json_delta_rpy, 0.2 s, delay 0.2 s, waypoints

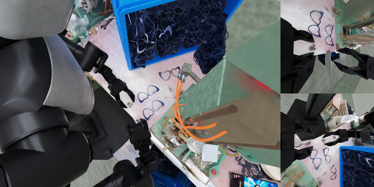R 172 -190 71, 14 67 -73, 98 -21 0, 50. L 195 -83 13, 12 -69 -72, -98 -18 0, 44. Camera 156 -266 858, 14 24 -96, 86 -51 0

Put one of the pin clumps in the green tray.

{"right": {"position": {"x": 0.0, "y": -1.0, "z": 0.2}, "rotation": {"roll": -0.1, "pitch": 0.0, "yaw": 0.0}, "grip": 0.55}, "left": {"position": {"x": -7.0, "y": 27.4, "z": 30.0}, "rotation": {"roll": 0.1, "pitch": 0.3, "yaw": 0.0}, "grip": 0.48}}
